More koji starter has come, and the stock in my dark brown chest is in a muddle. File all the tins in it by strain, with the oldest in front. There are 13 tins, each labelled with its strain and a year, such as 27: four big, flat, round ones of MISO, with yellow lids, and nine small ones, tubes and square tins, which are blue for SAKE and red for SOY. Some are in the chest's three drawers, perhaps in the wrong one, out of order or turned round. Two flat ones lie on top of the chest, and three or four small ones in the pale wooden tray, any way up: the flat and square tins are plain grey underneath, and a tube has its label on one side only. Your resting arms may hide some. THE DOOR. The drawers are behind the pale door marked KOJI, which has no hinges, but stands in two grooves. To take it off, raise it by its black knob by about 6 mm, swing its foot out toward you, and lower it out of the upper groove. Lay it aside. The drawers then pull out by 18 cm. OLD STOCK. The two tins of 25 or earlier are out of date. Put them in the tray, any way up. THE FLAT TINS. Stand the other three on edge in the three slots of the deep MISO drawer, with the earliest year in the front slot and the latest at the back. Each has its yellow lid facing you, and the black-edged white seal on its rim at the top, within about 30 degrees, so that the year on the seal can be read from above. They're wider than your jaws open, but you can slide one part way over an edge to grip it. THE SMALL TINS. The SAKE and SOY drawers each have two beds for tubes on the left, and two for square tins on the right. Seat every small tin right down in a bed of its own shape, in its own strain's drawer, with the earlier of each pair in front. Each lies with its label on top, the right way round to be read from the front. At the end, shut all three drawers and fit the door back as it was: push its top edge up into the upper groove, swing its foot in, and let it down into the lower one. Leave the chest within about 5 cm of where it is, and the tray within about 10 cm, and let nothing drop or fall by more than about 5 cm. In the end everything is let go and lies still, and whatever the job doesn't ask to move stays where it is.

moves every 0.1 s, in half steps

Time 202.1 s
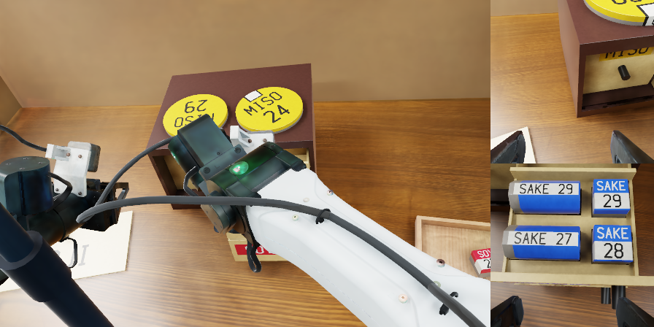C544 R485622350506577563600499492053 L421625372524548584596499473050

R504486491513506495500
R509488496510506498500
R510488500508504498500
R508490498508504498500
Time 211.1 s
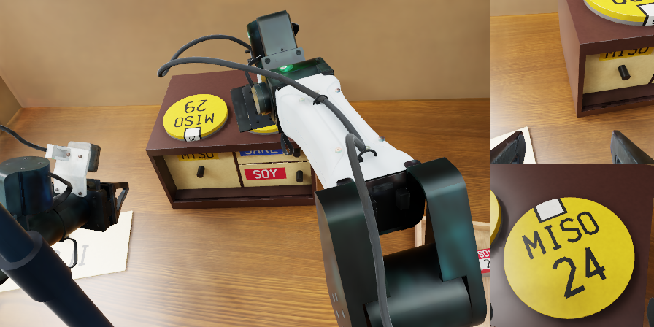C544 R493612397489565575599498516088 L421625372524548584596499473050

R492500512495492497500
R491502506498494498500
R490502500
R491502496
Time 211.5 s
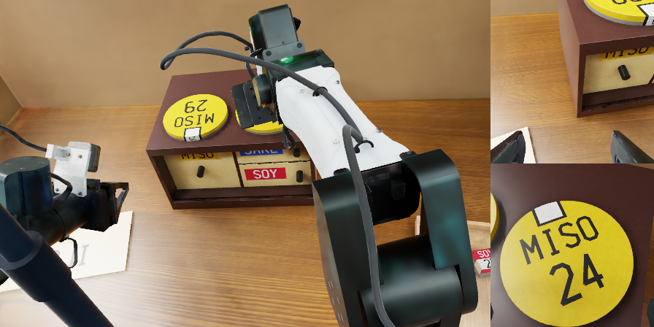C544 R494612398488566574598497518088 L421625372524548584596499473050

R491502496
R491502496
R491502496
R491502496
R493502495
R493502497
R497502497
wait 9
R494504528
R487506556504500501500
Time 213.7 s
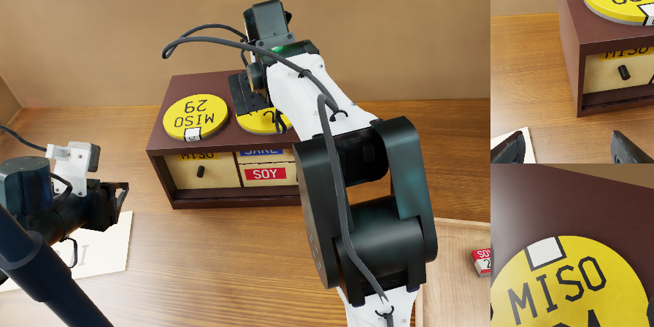C544 R491616413487565575598498518088 L421625372524548584596499473050

R477494593511498502500
R478500589508498500500
R478502580508498500500
R485502552
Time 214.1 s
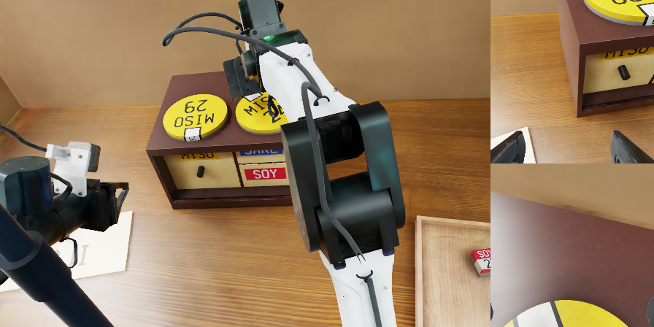C544 R488617425487562577598498518088 L421625372524548584596499473050

R487514535500498500500
R488518529498498498500
R487524527
R489524523
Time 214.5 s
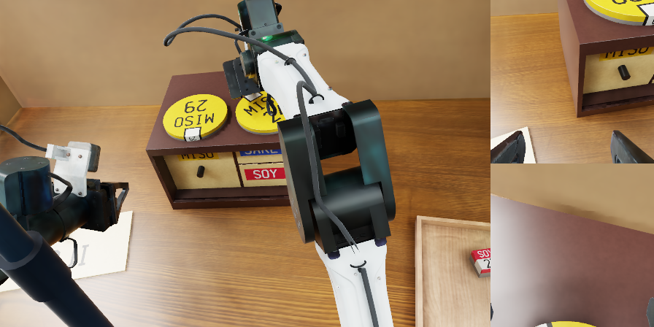C544 R488620428487564576598498518088 L421625372524548584596499473050

R490520519498498498500
R491514516
R491514514500498498500
R491518514498498498500
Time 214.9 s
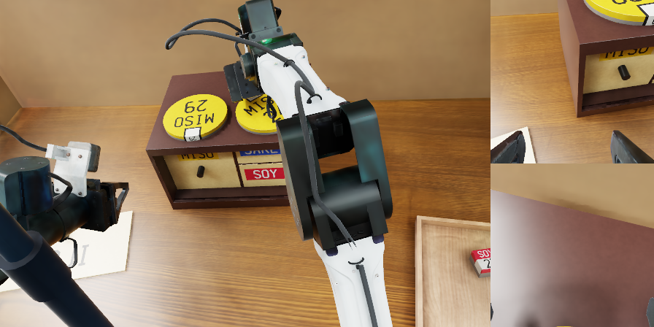C544 R488622429487565575598498518088 L421625372524548584596499473050

R491524514
R491524514498498498500
R492516512
R492512512
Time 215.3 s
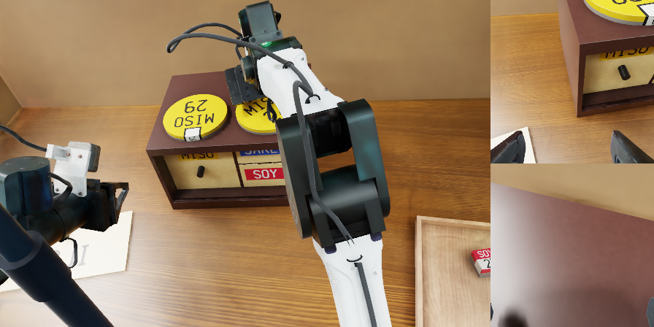C544 R487625430487566574598498518088 L421625372524548584596499473050

R492508510
R492506510
R492504510
R493500506
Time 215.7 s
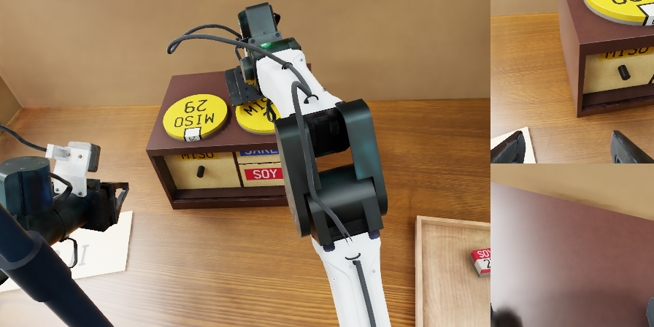C544 R487626431487566574598498519088 L421625372524548584596499473051

R497498503
R496498501
hold
hold
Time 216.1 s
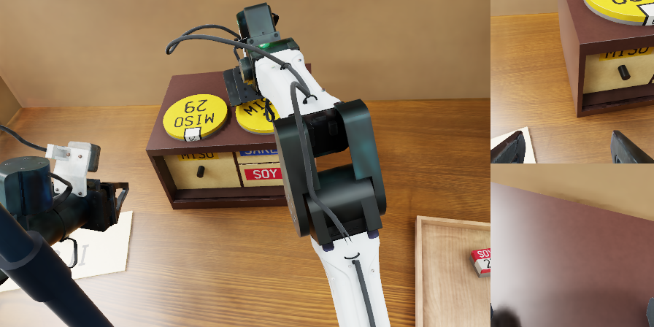C544 R486626431487566574598498519088 L421625372524548584596499473051

R503504485491500498500
R508508470483500496500
R511508457476500495500
R512508452476500495500
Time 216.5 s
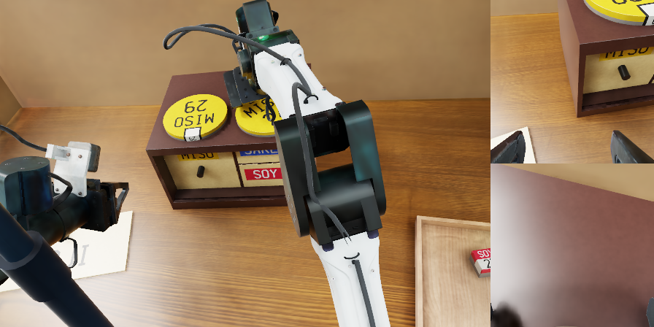C544 R487626427488572568598498519088 L421625372524548584596499473051

R511508463481500496500
R509506463483500496500
R509506463483500496500
R509508465485500495500
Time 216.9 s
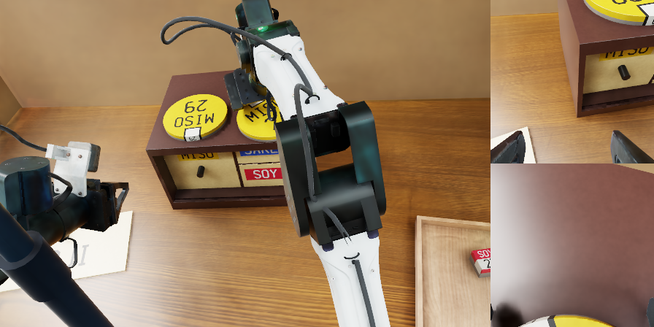C544 R488626422489578562598498520088 L421625372524548584596499473051

R508506470485500497500
R507506476489502496500
R508504478489502496500
R507506476489500496500
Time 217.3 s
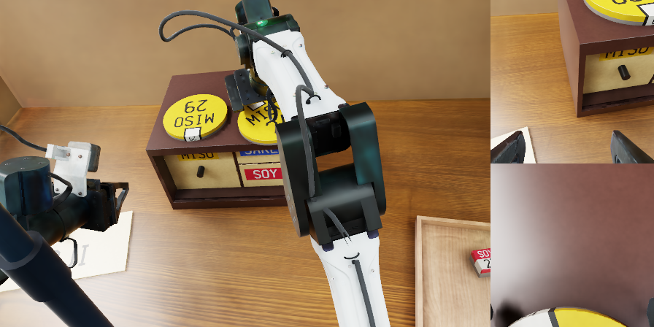C544 R488626419490581558598498520088 L421625372524548584596499473051

R507504476487500497500
R506504478489500498500
R505506487493502497500
R505508493
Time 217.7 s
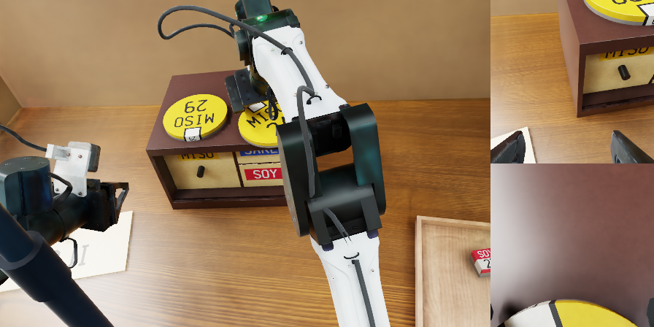C544 R489625417490583555598498520088 L421625372524548584596499473051

R505508493
R503508493
R503506493
R503506493
R503506495
R503506495
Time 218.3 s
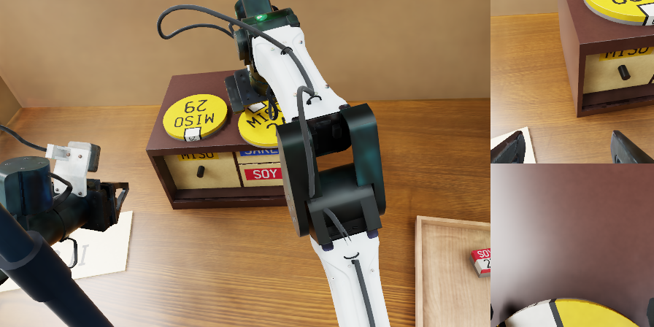C544 R489625416491584554598498520088 L421625372524548584596499473051

R503508495
R503508497
R503506497
R503506497
R502506500
R502504500
R502506498
R502506498
R502506498
R504508489
R505510485
R504510483
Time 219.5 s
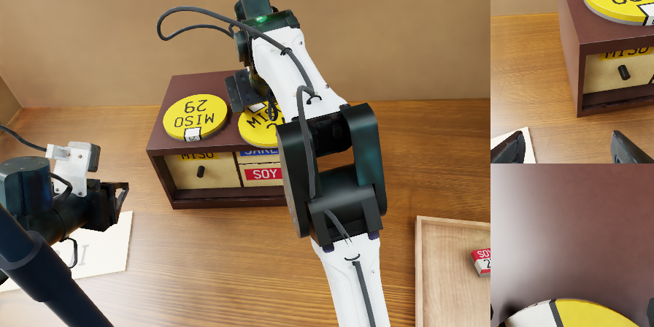C544 R489625416491583555598498520088 L421625372524548584596499473051

R505510476
R507508474
R507508474
R505508474
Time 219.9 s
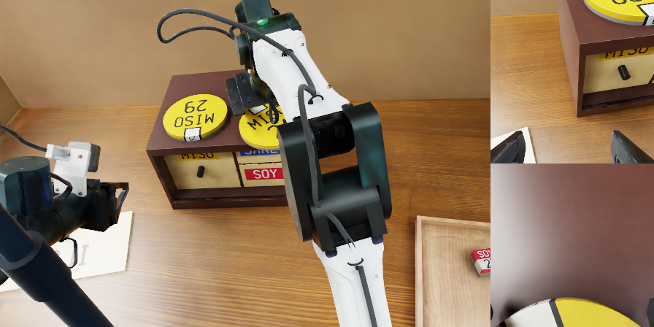C544 R489625415491583556598498519088 L421625372524548584596499473051

R507506474
R505506476
R504506481
R503506485
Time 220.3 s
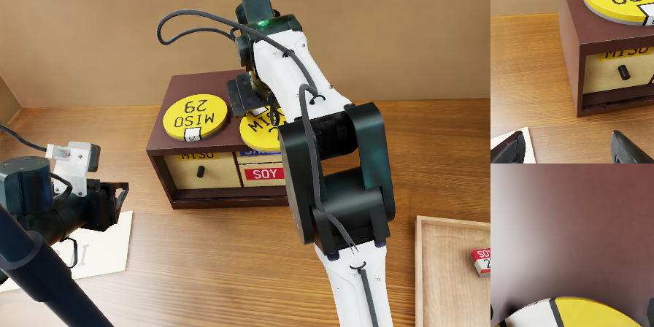C544 R490625413492583556598497519088 L421625372524548584596499473051

R503506485
R503508485
R502506489
R501506494
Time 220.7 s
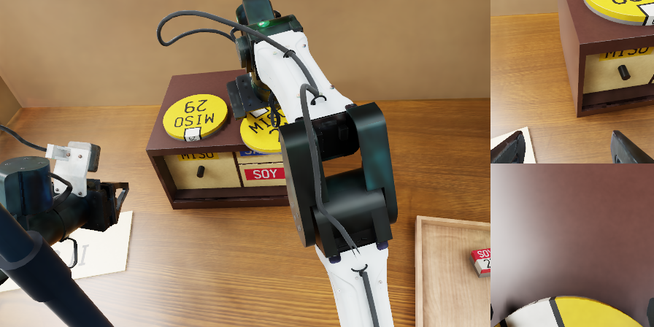C544 R490625412492583555598497519088 L421625372524548584596499473051

R501506496
R501506496
R499506496
R499506496
R502506498
R502506498
R502506498
R500506498
R500506498
R502506498
R498482511509498502471 L500500500502500500537
R495458524519498504471 L500500500500500500537
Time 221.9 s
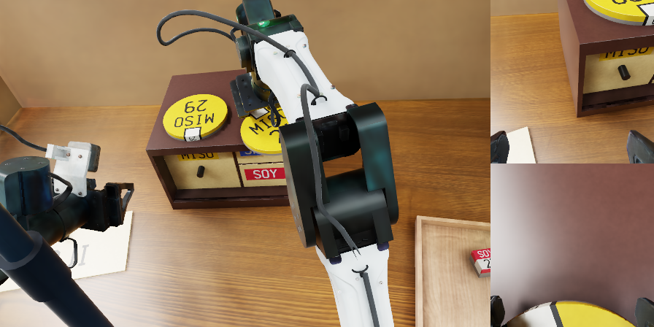C544 R490624412491582556598497519067 L421625372524548584596499473079

R494434528528498506484 L500500500500500500517
R493408526534500507500
R493392526539500508500
R485380505545492499500
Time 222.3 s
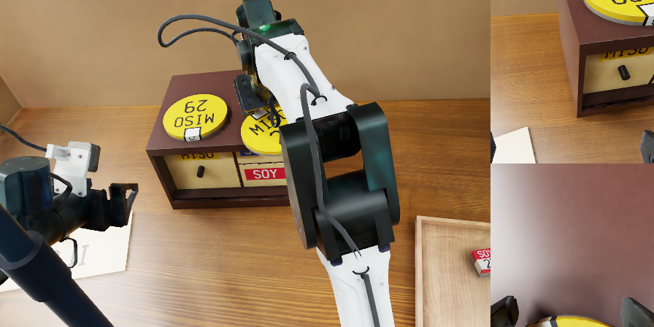C544 R489623414490579560598497520059 L421625372524548584596499473087

R478372484553486489500
R470380465552480477500
R463390459553478468500
R467406460549480463500
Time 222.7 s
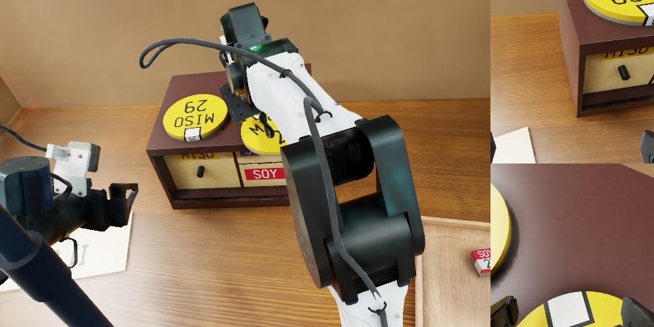C544 R484617407490569571594483530059 L421625372524548584596499473087

R473418461549482459500
R478422462548484457500
R481420461548486457500
R483420461548488457500
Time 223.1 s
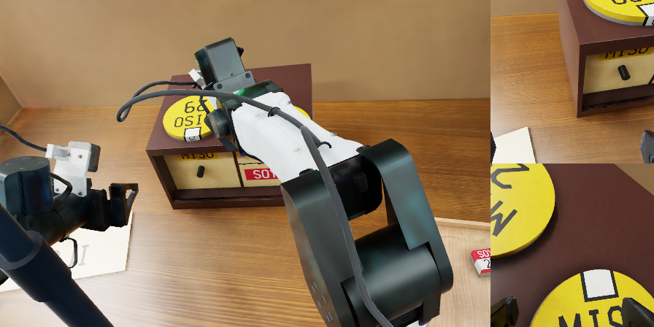C544 R479618398495560580583458537059 L421625372524548584596499473087

R485422460549490459500
R489426459548492457500
R493430457546494457500
R498434462543496460500 L516484517494504501500
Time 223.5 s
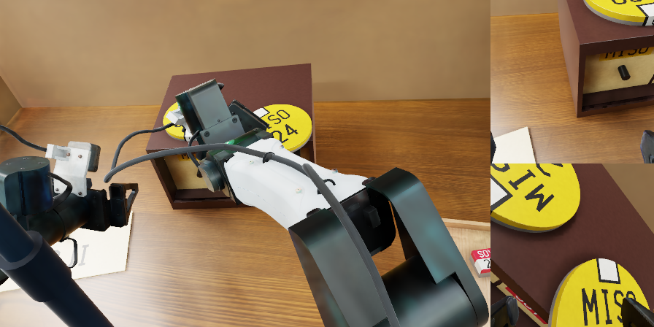C544 R476619389499547588566434536059 L421625372524548584596499473087

R501434467542498465500 L532466536489508504500
R503432475539500471500 L541446547487510505500
R505436474537502472500 L550440553487514505500
R506438472535502474500 L554440554486514503500
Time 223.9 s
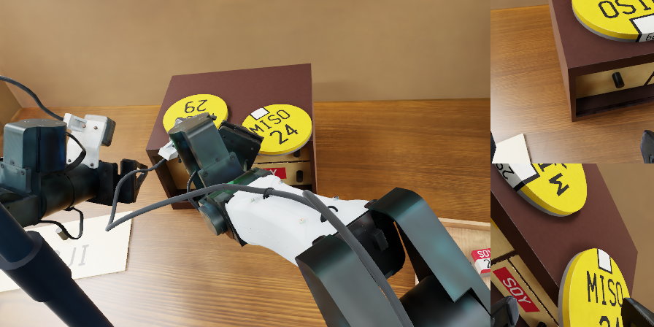C544 R475620383503537593550419531059 L427620380524558578595500470087

R506440472536502476500 L556446553486516503500
R511444473534504476500 L561456555484516503500
R513448473533504474500 L565460558483518506500
R513450475531506475500 L565466558485518505500
